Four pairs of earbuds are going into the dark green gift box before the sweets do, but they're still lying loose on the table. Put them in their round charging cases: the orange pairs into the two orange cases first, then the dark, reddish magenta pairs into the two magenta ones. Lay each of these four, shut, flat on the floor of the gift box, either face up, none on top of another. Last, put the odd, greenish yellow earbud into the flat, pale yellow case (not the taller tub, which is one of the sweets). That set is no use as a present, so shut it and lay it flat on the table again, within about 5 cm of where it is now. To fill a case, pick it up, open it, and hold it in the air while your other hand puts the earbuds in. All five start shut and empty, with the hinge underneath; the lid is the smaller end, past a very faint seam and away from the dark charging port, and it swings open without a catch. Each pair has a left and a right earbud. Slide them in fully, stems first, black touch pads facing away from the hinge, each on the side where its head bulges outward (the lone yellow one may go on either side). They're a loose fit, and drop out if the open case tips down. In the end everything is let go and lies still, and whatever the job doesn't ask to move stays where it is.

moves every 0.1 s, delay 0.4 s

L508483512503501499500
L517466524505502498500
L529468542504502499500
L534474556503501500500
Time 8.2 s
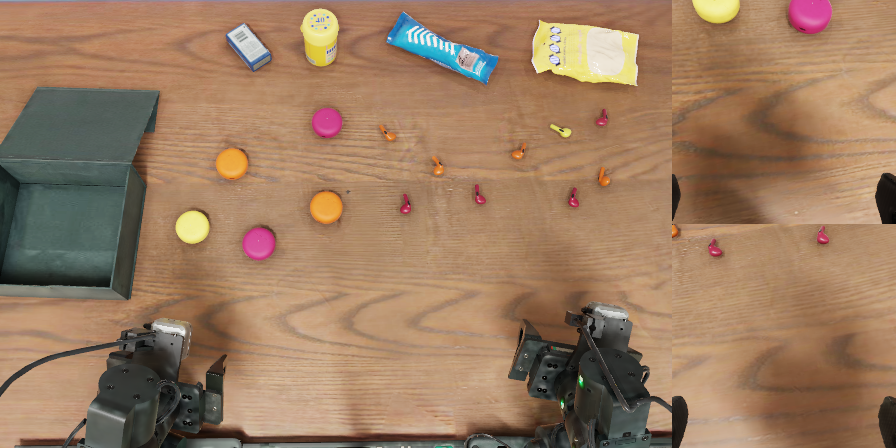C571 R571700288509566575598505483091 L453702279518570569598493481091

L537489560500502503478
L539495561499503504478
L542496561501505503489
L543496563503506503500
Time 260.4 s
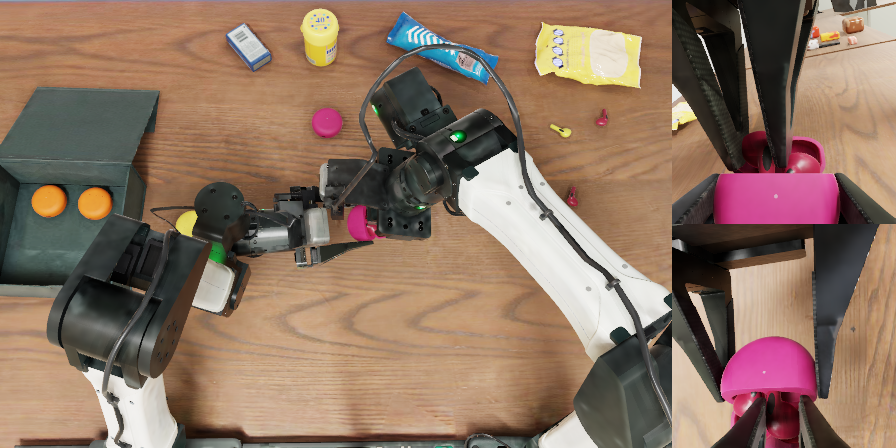C571 R510689321467594507503494600016 L511693319600501510509522403049

R502487501505495508500
R510487494508491514500
R513483491510487519500
R513480494511484521500
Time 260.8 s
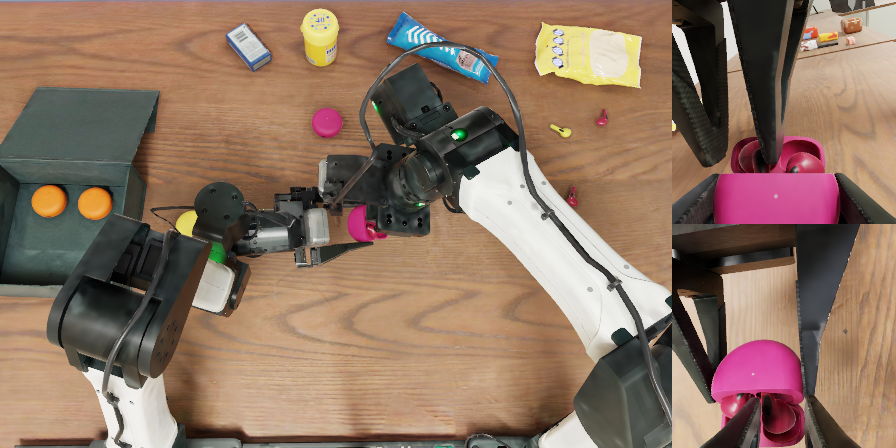C571 R509688322466594509503492600021 L511693319600501509509522403049

R509486496508486518495
R510493494503488514495
R513503495500490514492
R517510497500491515493
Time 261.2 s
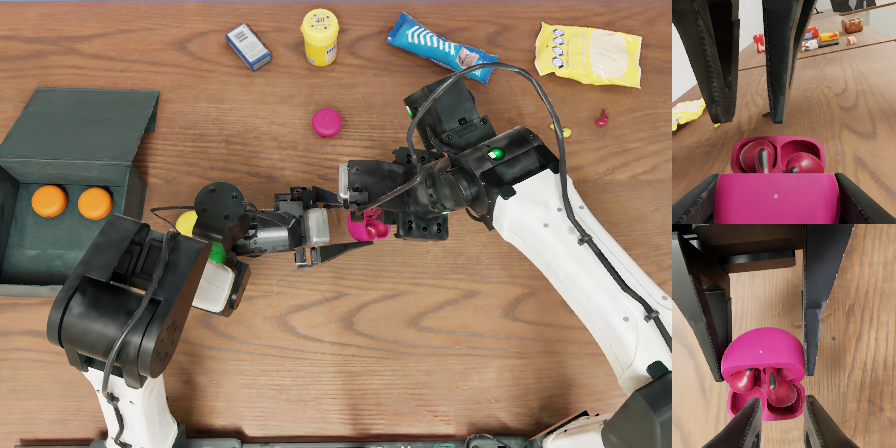C571 R513684321454587515499483599020 L511693319600501510509522403049

R516521498499492516494
R512527498498491517495
R501523499497492516495
R492521500497492515500
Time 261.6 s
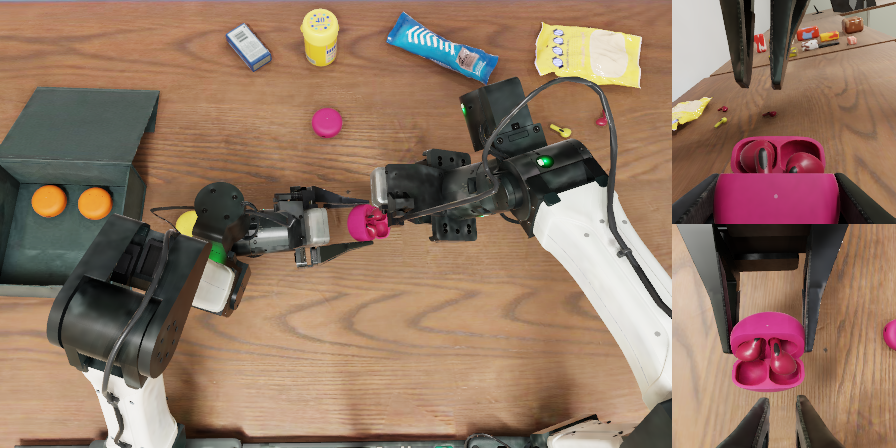C571 R518683321440579513495480598011 L511693319600501510509522403049

R487516500498493514500
R488514500497495514500
R489515499496496514506
R489516500495496513500
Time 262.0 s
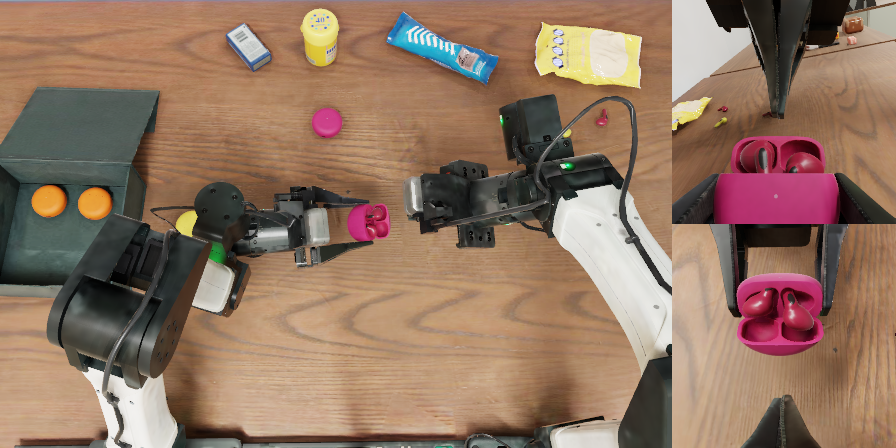C571 R522691321429570510493480598000 L511693319600501510509522403049

R493512499495497510500
R496507499496498507500
R499504499497499505500
R500504500497500503500
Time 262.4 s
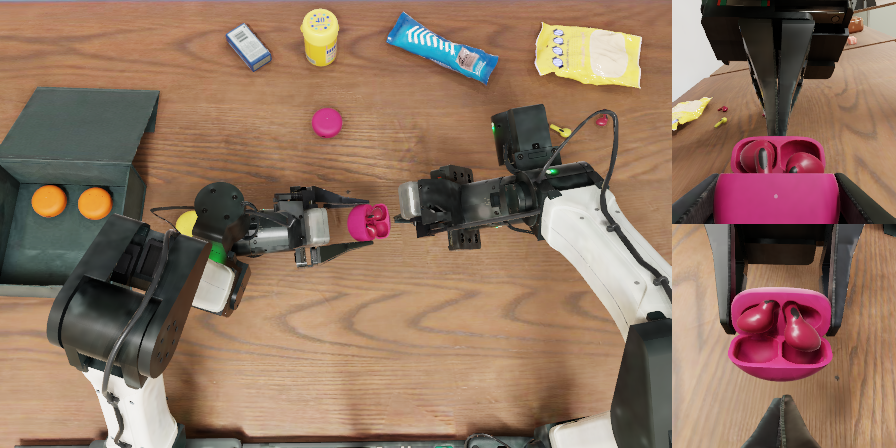C571 R518695321421561507491477597000 L511693319600501510509522403049

R501505500497500502500
R501505501497500502500
R501505501497500502500
R501505501497500502500
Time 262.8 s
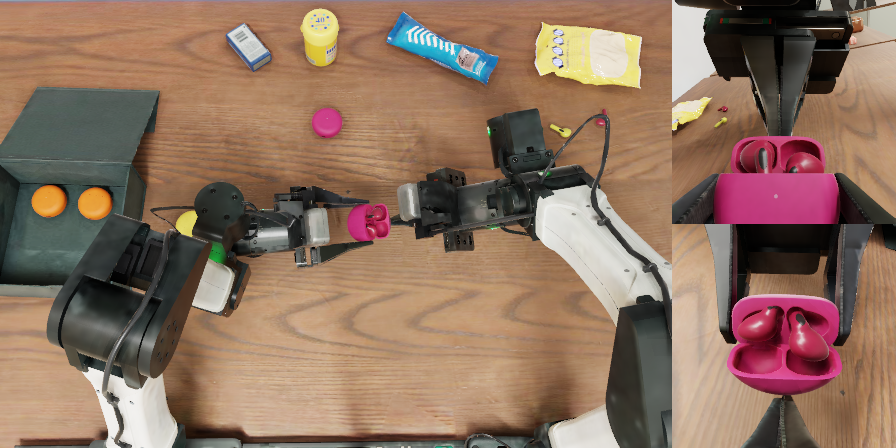C571 R516696321418557504490478597000 L511693319600501510509522403049

R501505501497500502500
R501505501497500502500
R501504501
hold
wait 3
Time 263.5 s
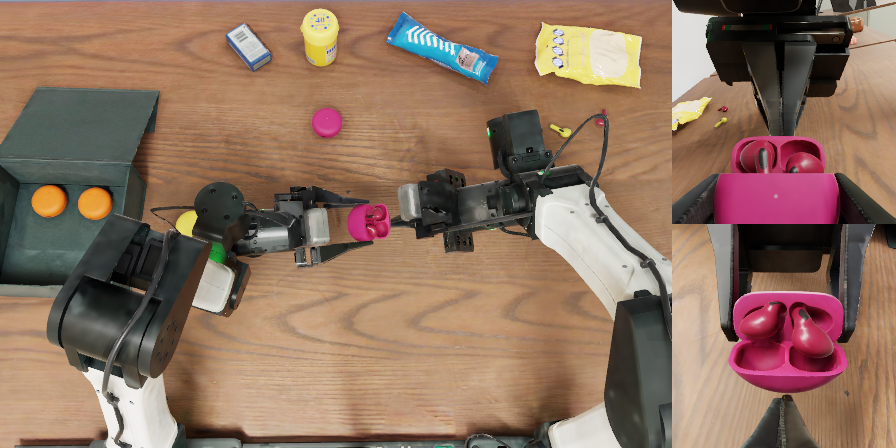C571 R517697321417556503490480598000 L511693319600501510509522403049

hold
R498494501501499504500
R496489501501499507500
R495485499500498510500
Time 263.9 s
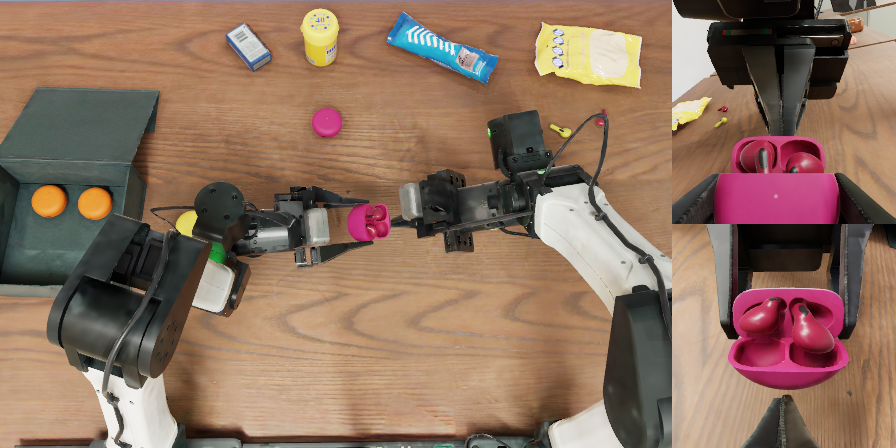C571 R517697321417555503491481598000 L511693319600501510509522403049

R495484497499498511500
R493482496499497512500
R492481495499496513500
R490481494499496512500
R489481494499496512500
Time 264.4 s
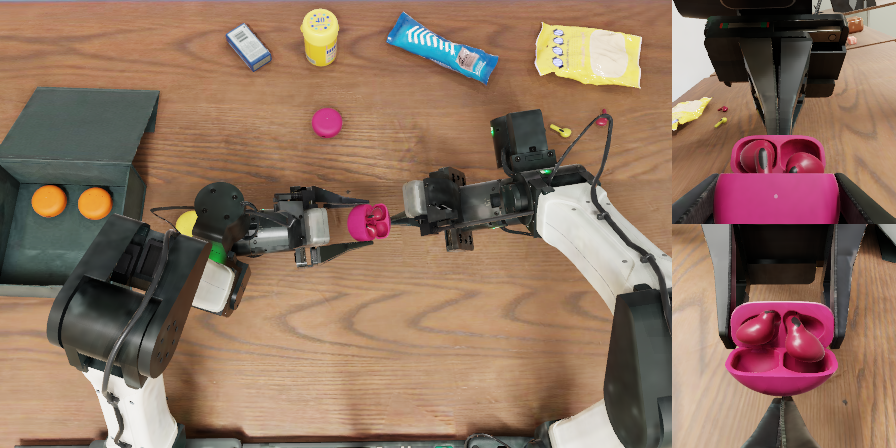C571 R516695321413550502491481598000 L511693319600501510509522403049

R488484494498496510500
R488486494497496508500
R489490494497497506500
R489492495498497504500
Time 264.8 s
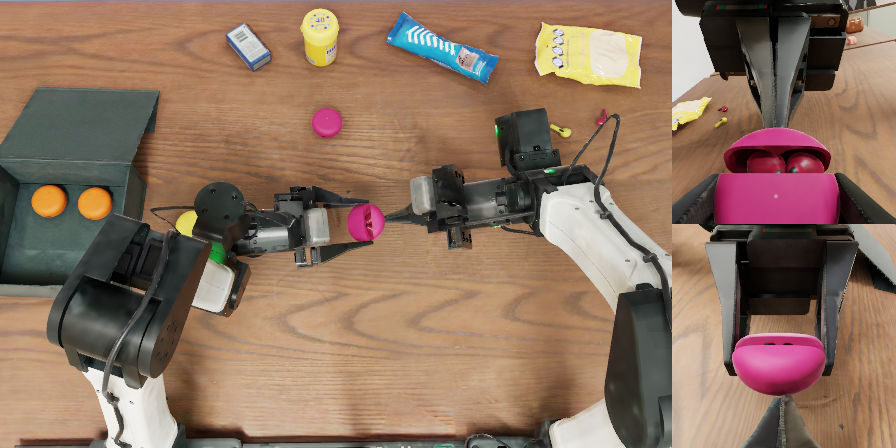C571 R515691321409542500491480598000 L511693319600501510509522403049

R491495495498498502500
R492497496
R497495496498498503500
R502494495498498504500
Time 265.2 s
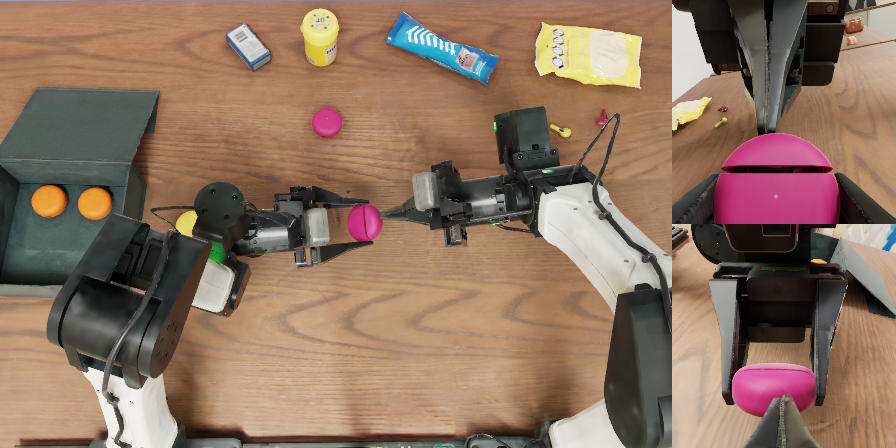C571 R513687320406533498491479597000 L511693319600501510509522403049

R508492495499499506500
R513491498502500506500
R511493500502501504500
R504495500503500503500
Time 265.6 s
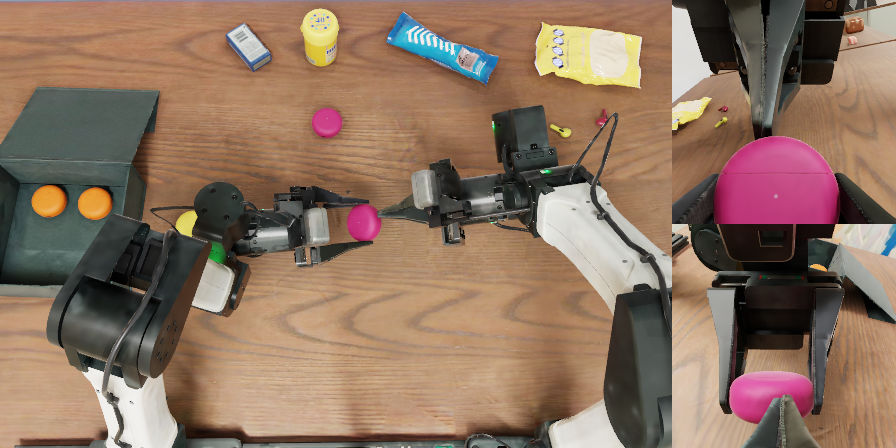C571 R512686320405531497490481598000 L511693319600501510509522403049

R500496499
R499497498
R499498499
R500498499
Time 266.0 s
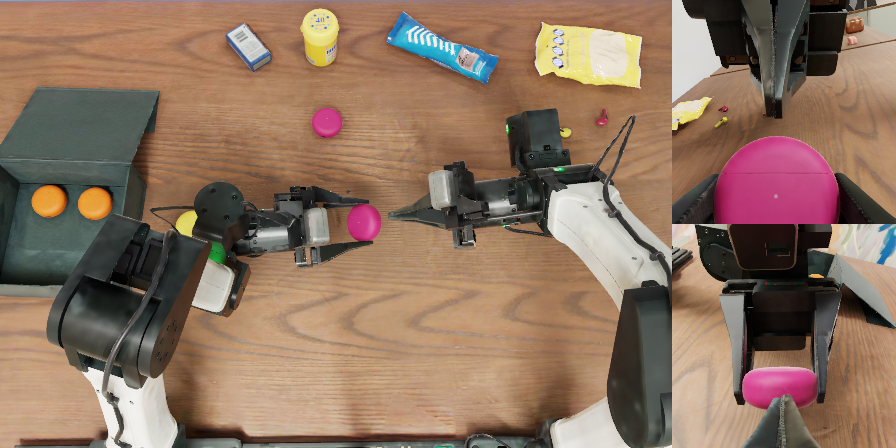C571 R515685319404527497492482598000 L511693319600501510509522403049

R500499499
hold
hold
hold
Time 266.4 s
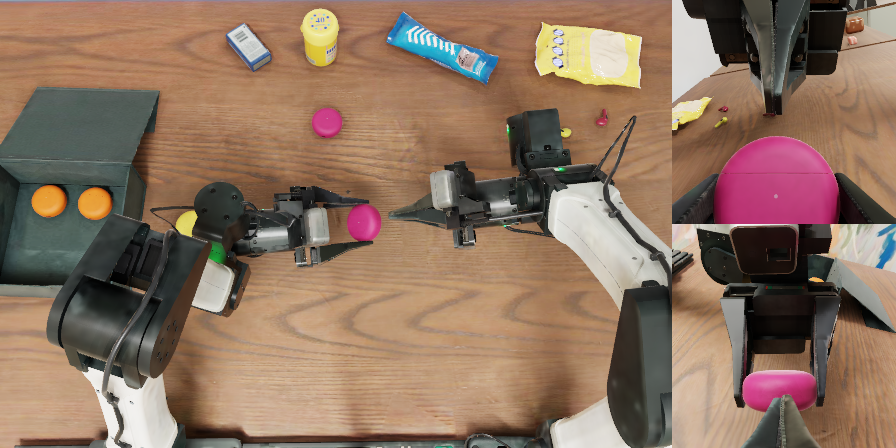C571 R515684319403525497492481598000 L511693319600501510509522403049

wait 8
R511493500502505500500 L485493500500494503500
R522488502503510500500 L470486501500488507500
R530486503503514500500 L449482502501479512500
R531488505502515500500 L435483505504474516500
R520499503497510500500 L428481512506471518500
R509507502494505500500 L427476519509470520500
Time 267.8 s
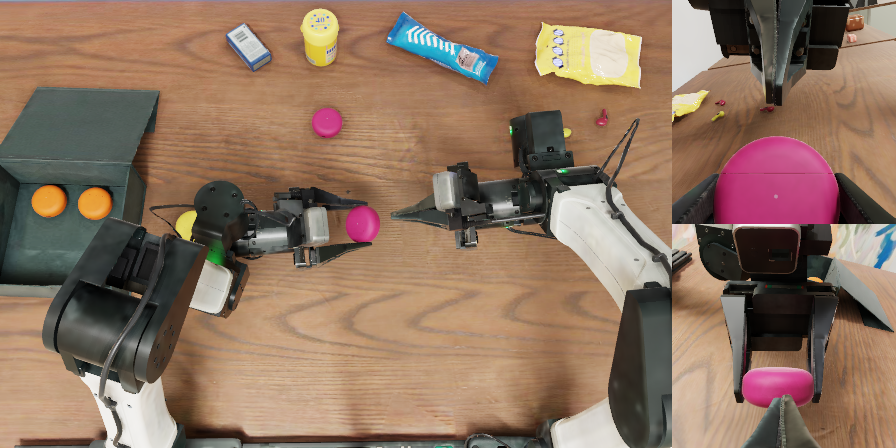C571 R517684319403525500494480598000 L509693319599504512511517402049

R501507501495502499500 L425480518505470520500
R501506501496501499500 L424483518502470521500
R501506501496501499500 L422487516498471520500
R501506501497501499500 L421491514495471519500
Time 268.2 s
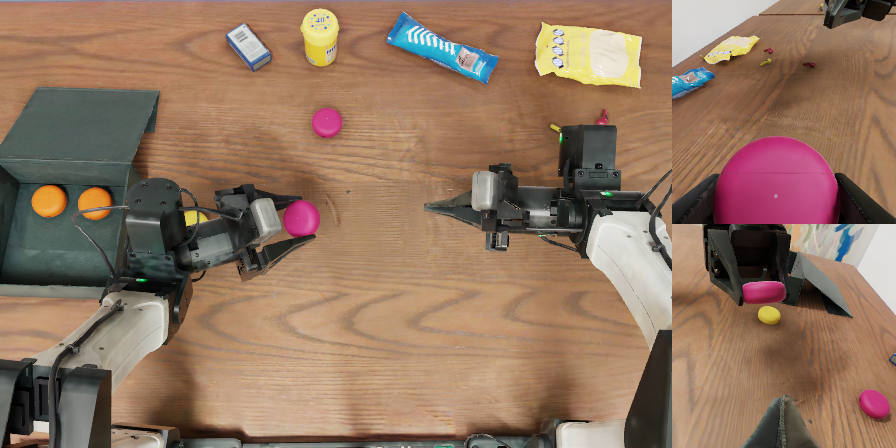C571 R526681321404524514508476597000 L487688320589523538537510408049

R501505502 L420496514491471517500
R501505502497501499500 L420501512487471515500
R500506501497501499500 L419502511485470513500
R501505502 L418504510483470512500
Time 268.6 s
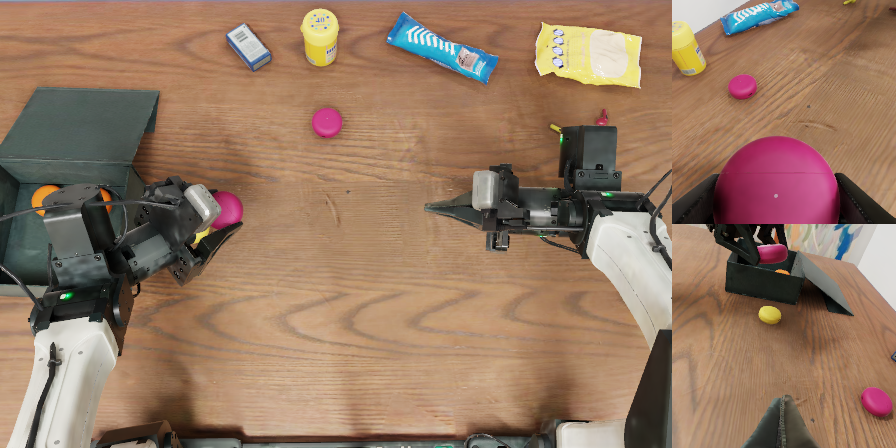C571 R526681321404524514508477597000 L465686322569541560561511422049

R501506501497501499500 L418503508482469510500
R500506501497501499500 L417503507481468507500
R500506501497501499500 L417505506481467504500
R500506501497501499500 L417506505480466502500
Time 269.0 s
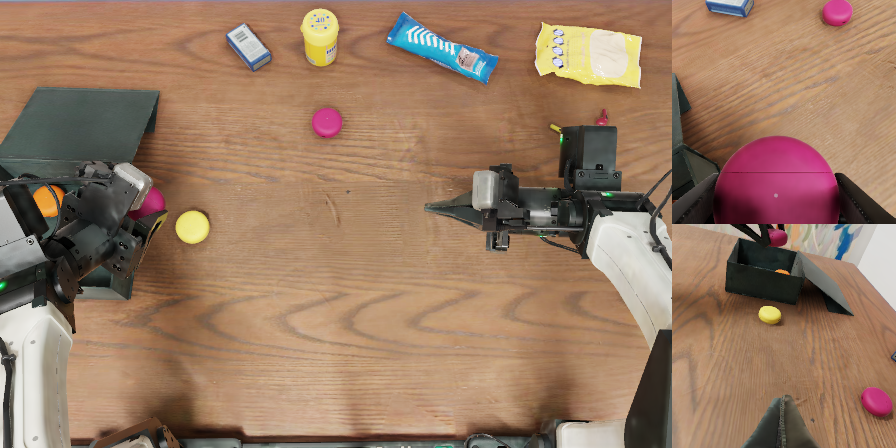C571 R526681321404524514508477597000 L437687325536563569585509447049

R501506501497501499500 L419512503480465500500
R501506501497501499500 L421516502480465499500
R501506501497501499500 L450528494484475498500
R500506501 L479537488489485497500
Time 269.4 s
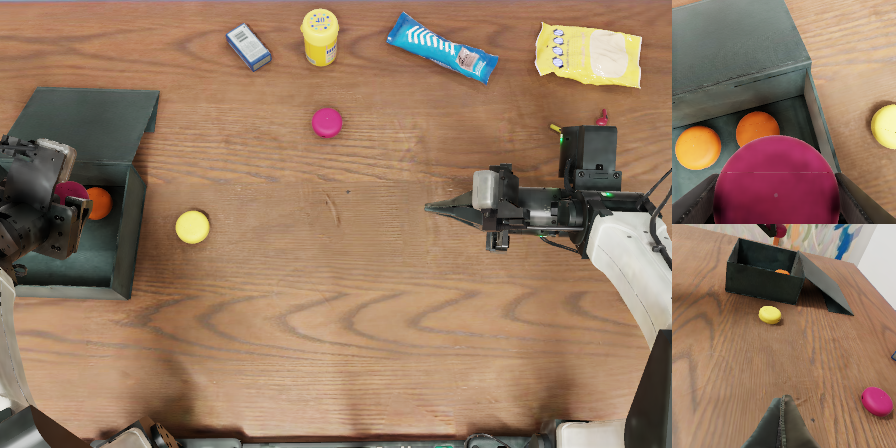C571 R526681321404524514508478597000 L414689326513577562596507472049

R500506501 L496527489494492497500
R501506501497501499500 L501519491496496497500
R501506501 L500512495497497497500
R500506501 L500510496498497498500
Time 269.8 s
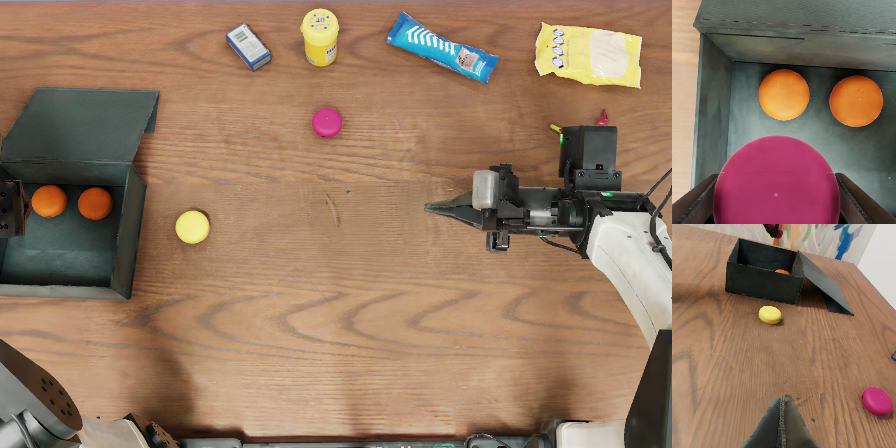C571 R526681321404524514508478597000 L391696327495590544600504504049

R500506501 L500509497498498498500
R501506501 L500509496498498498500
R501506501 L500509497498498498500
R500506501 L500509497498498497500
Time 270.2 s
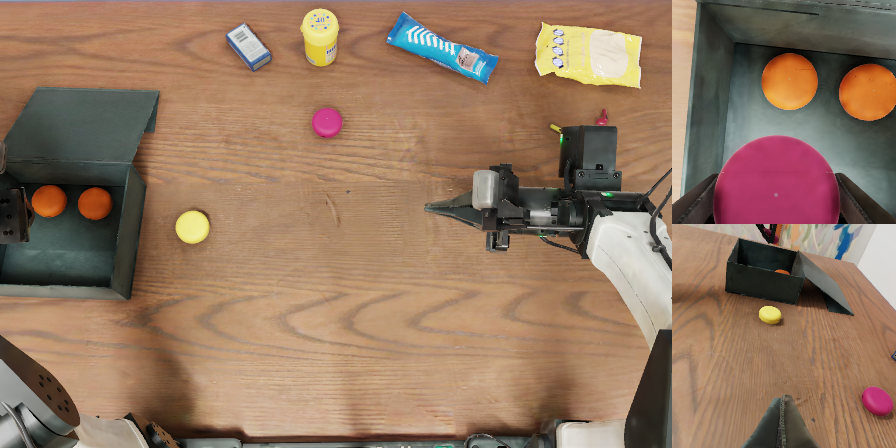C571 R526681321404524514508478597000 L390699325494591541600503507049

R500506501 L501509497498498497500
R501506501 L501509497498498497500
R501506501 L501509497498498498500
R500506501 L500508497498498498500
R500506501 L501509497498498498500
R501506501 L501509497498499498500
R501506501 L501508497498499497500
R500506501 L501509497498499497500
R501506501 L501508497498499498500
R501506501 L501508497498499498500
R501506501 L501508497498499498500
R500506501 L501508497498499498500
R500506501 L501508497498499498500
R500506501 L501508497499499498500
R501505501 L501506497
R501505501 L500504498
R501505501
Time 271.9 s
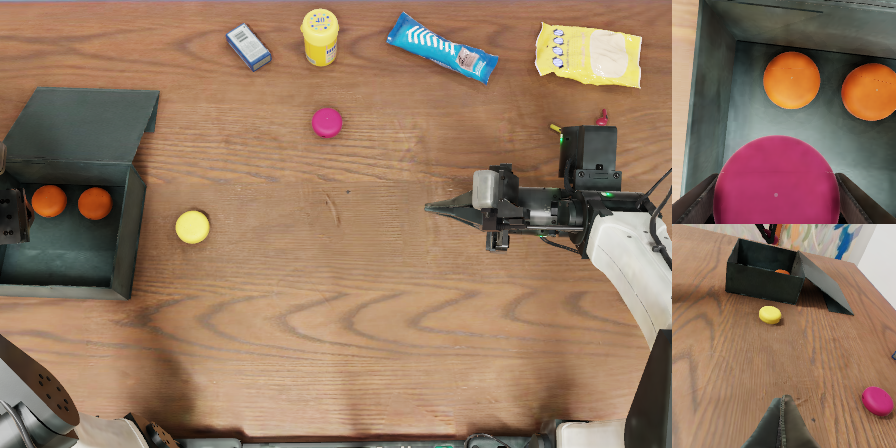C571 R526681321404524514508478597000 L390700325494591541600503508049

R500505501
R500505501 L499521500
R500505501 L499541500
R500505501 L502557497498500497500
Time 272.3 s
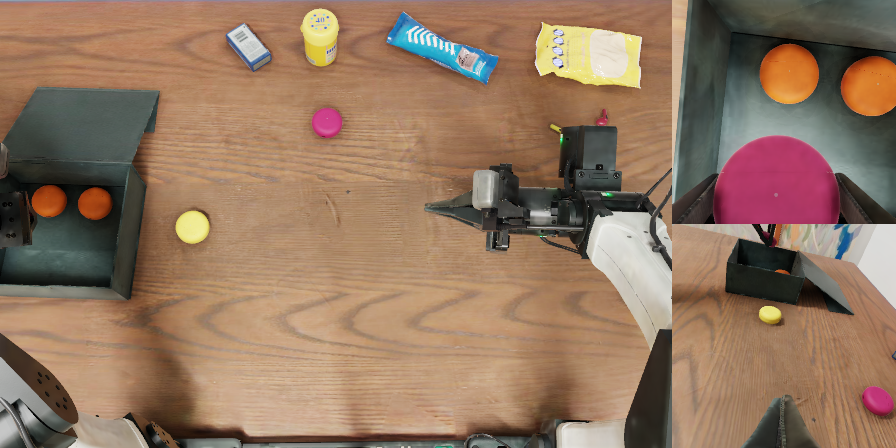C571 R526681321404524514508478597000 L391701324495592539600502508049

R500505501 L504561495497500496500
R500505501 L503543496498500497500
R500504501 L503526497
R500503500 L501511500
R500503500 L500507501
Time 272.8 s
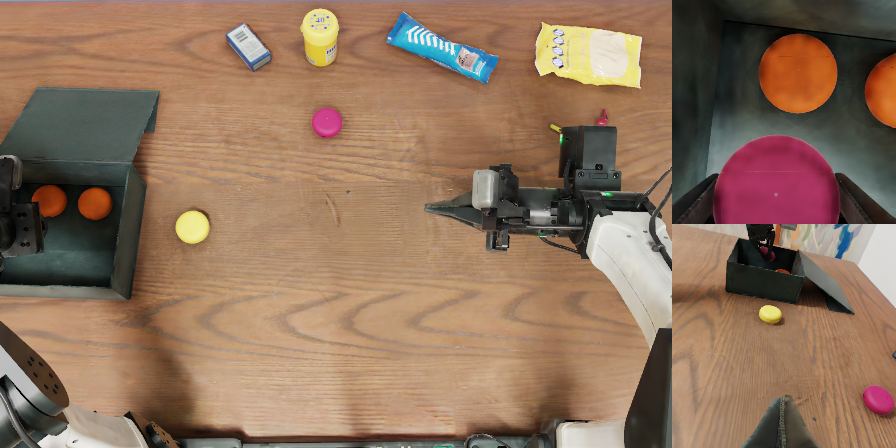C571 R526681321404524514509479597000 L389715325494591541600503508049

R500503500 L501505500
R500502500 L502505499
R500502501 L502505499
R500502501 L502505499
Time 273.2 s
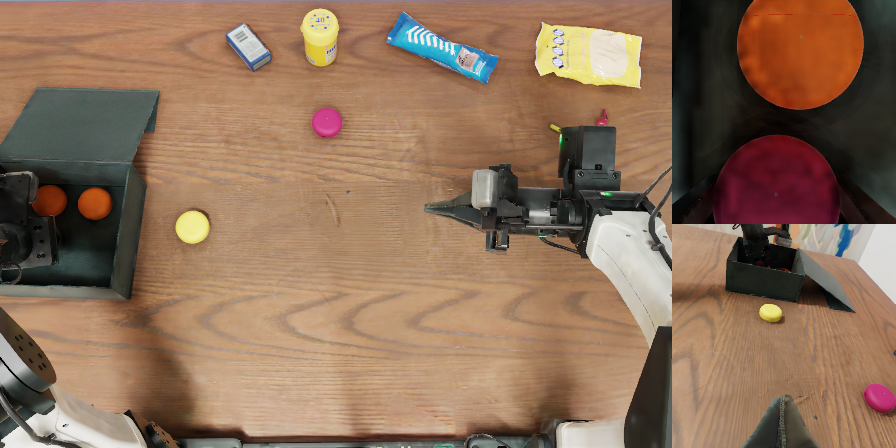C571 R526682321404525514509480598000 L390724324495592539600502509049

R500502501 L502505499
R500502501 L502505499
R500502501 L502505499
R500502501 L502504498
R500502501 L502504498
L502504499
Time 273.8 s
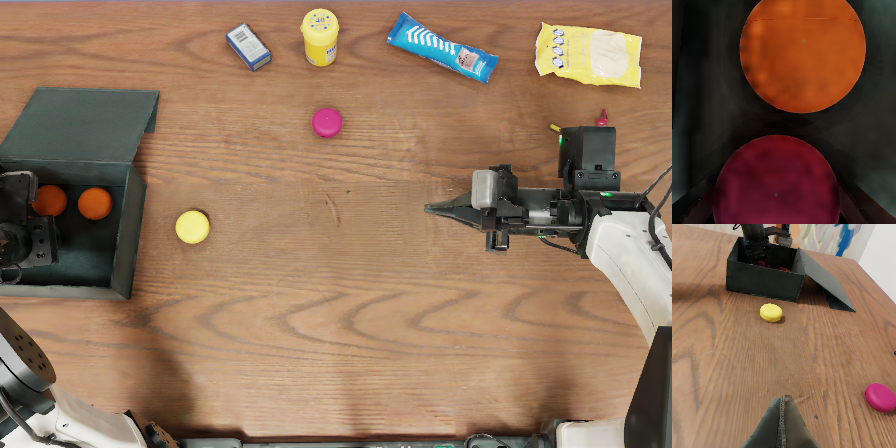C571 R526682321404525514509480598000 L390724325495592540600502509049

L502504499
L502504498499500499516
L502504498499500499516
L502503499500500500510
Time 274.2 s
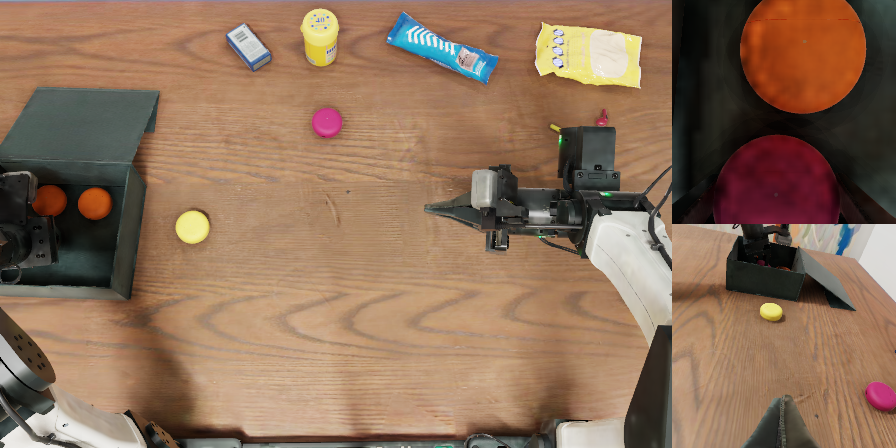C571 R526682321404525514509480598000 L390724325495591540600501509049

hold
hold
hold
hold
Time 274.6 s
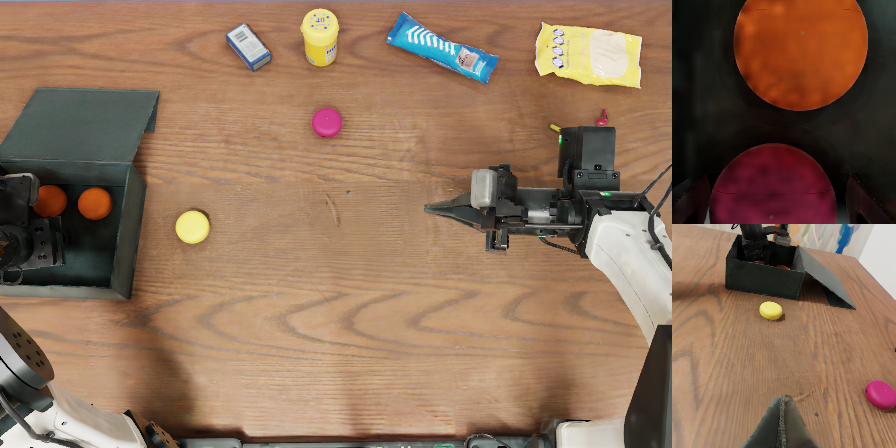C571 R526682321404526514509480598000 L390725324496592540600501509063

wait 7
L495478508503500503500
L489456516507501506500
L489441516507501506500
L488428517508500507500
L491420515508500507500
L494419512508501507500
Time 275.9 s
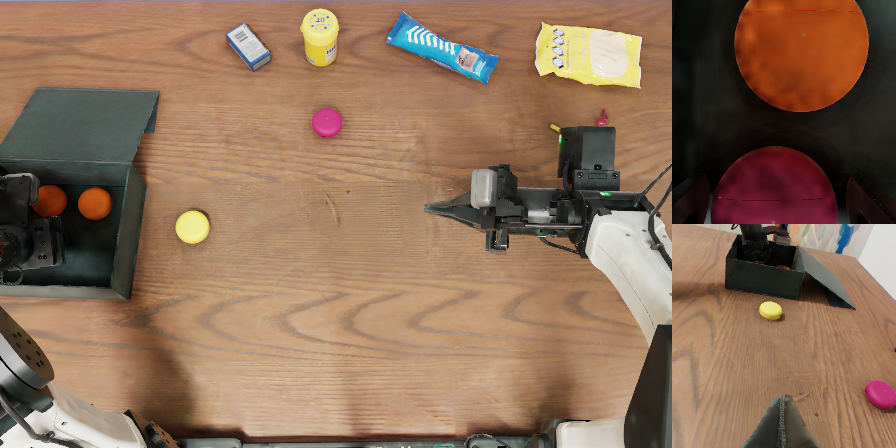C571 R526682321404526514509480598000 L390725324496592540600501509064

L506428515508501506500
L518437519508501506500
L546460520507504503500
L567478520506505500500
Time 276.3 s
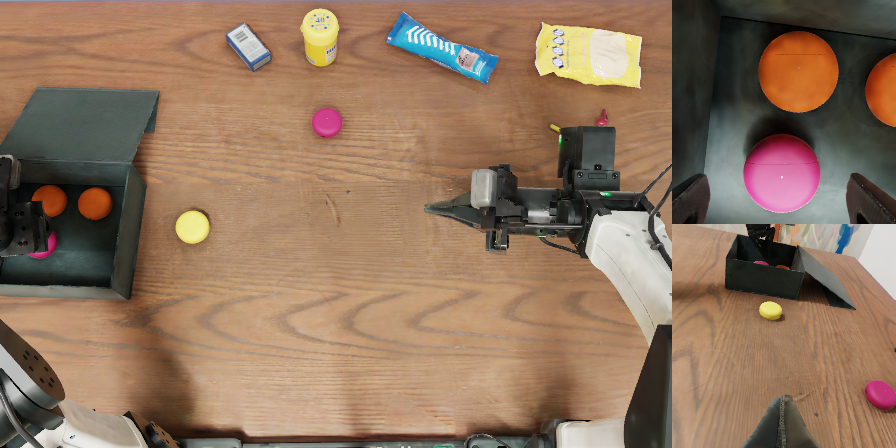C571 R526682321404526514509480598000 L389710325496592540600501509064

L577486521507506499505
L576489523508504499505
L573489526509503500500
L572490526509502500500
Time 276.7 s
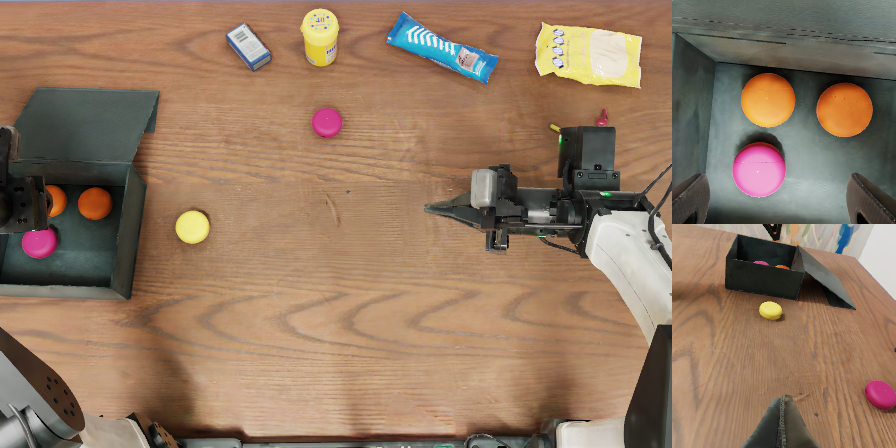C571 R526682321404526514509480598000 L395698329495590543600502506064

L571496525507502500500
L570502525506502499500
L569496533508502499500
L570490539511502499500
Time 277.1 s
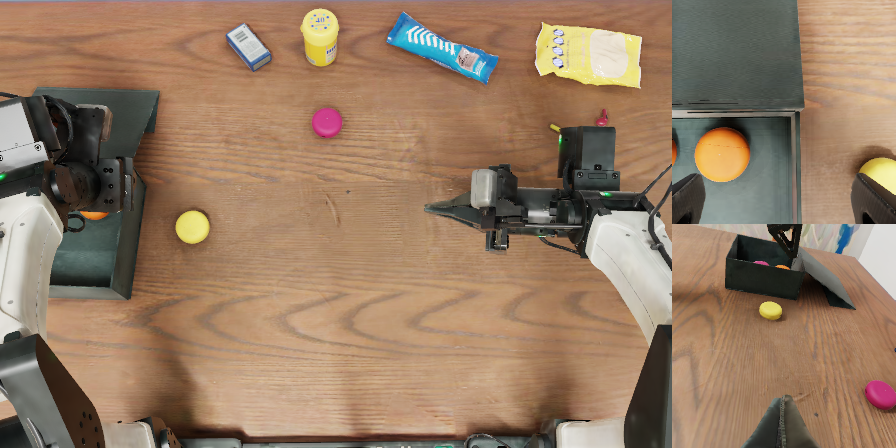C571 R526682321404526514509480598000 L422698338502587549600501494068

L571487541512502498500
L571484542513502498500
L571491538512502498500
L571497536511502498500
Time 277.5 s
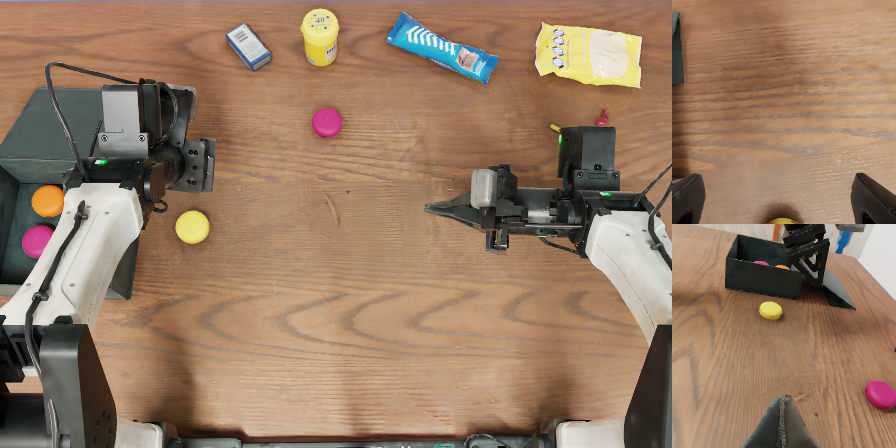C571 R526682321404526514509480598000 L451701349510583556599499484068

L569504536509502498500
L566508538508501498500
L543509531507499499500
L522508523506498499500
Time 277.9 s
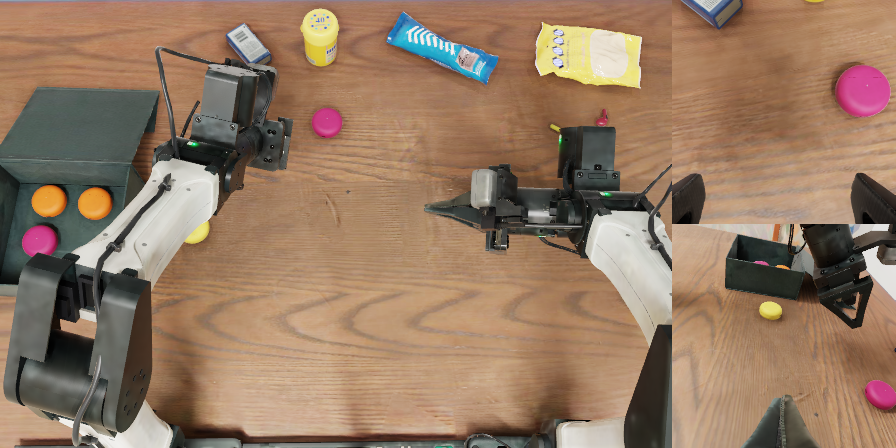C571 R526682321404526514509480598000 L476703361516576563597499476068

L504506509503497501500
L498506499500497502500
L498500498
L498498499
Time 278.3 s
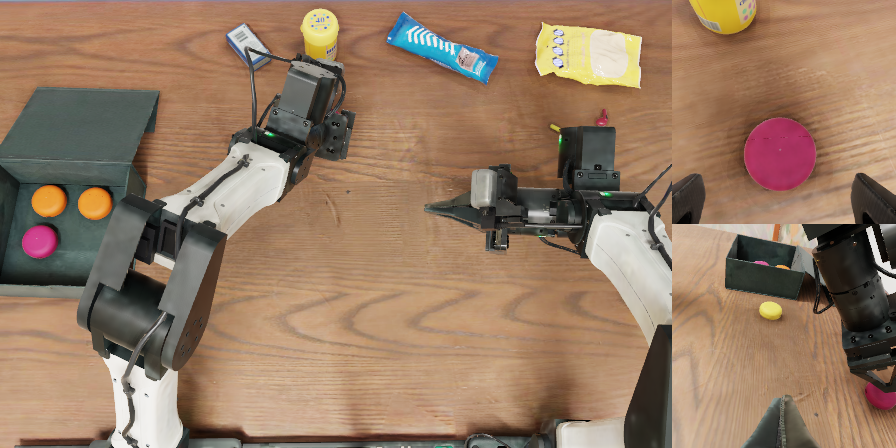C571 R526682321404526514509480598000 L495713369520574564596498472068

L499495501
L499495501
L500495501
L500495501
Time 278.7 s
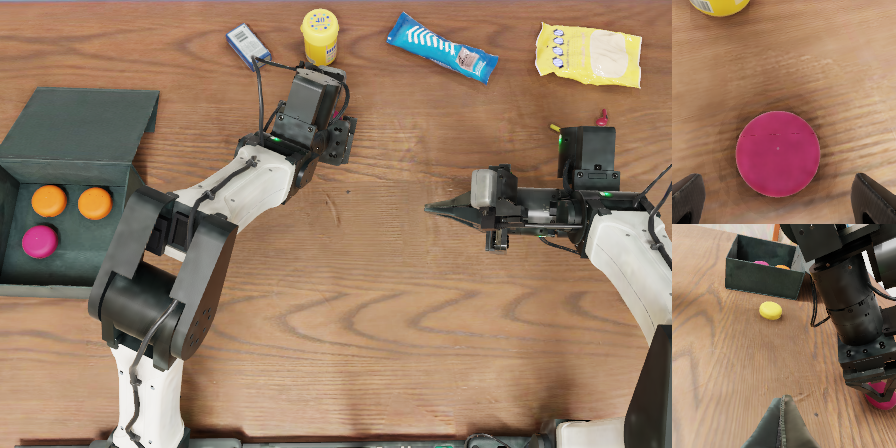C571 R526682321404526514509480598000 L495717369519575564596499473068

L500494501
L500495501
L500495501
L500495501
L499495501
L499495501
L499495501
L500495501
L500495501
L500495501
L500495501
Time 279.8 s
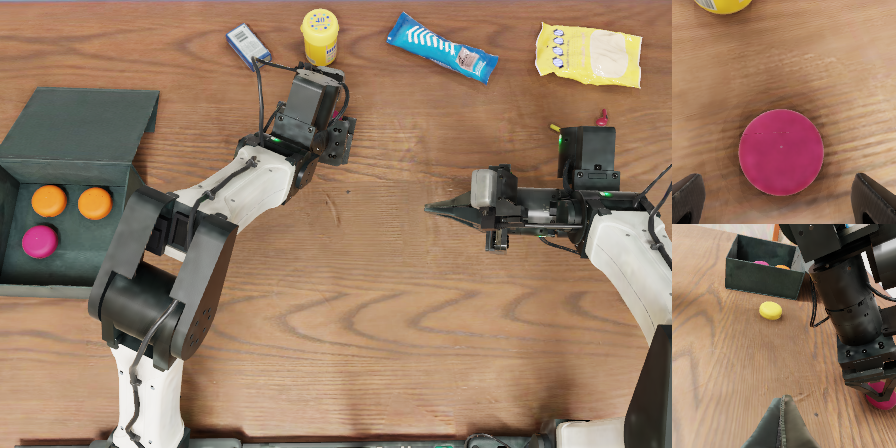C571 R526682321404526514509480598000 L495717369518575564596499474068

L500495501
L501495501
L501495501
L502495501
L502495501
L502495500
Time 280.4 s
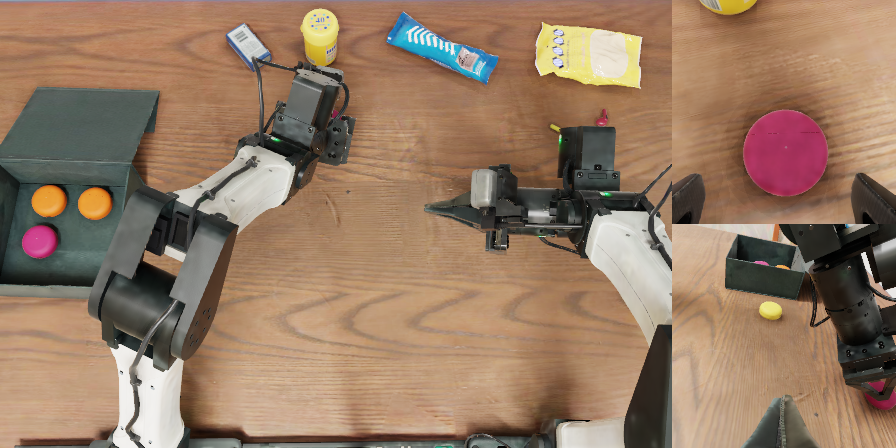C571 R526682321404526514509480598000 L494717369517575564597500475068

L502495501
L502495501
L505505504501498500500
L507515507501496500500
L508526510501497500500
L508531511
L506521512
L506510513
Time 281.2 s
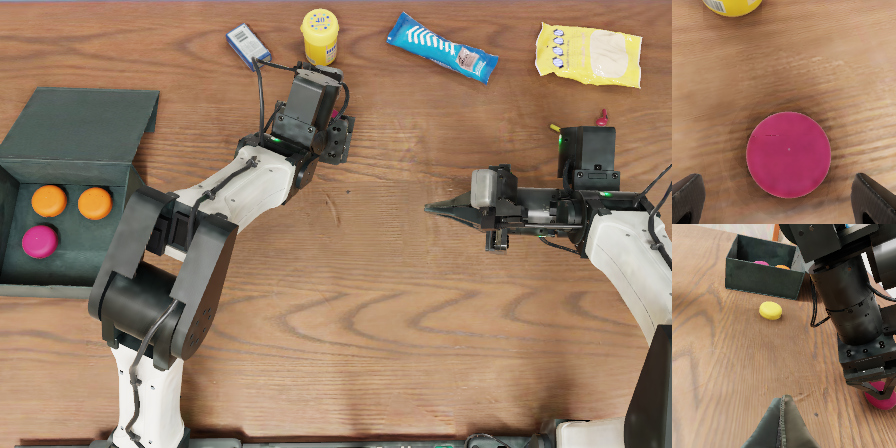C571 R526682321404526514509480598000 L494717370516574565597500476068

L505509508
L504509504
L503509502
L503509501
